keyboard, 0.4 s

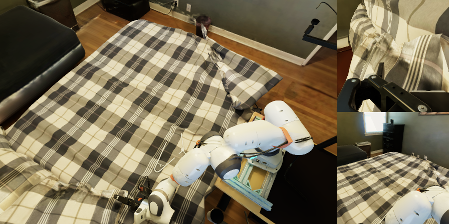R -289 1144 95, -90 30 31, 28 95 -9, 88. Camera 1203, 0 86 51, 100 0 0

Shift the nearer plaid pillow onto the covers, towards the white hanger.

-
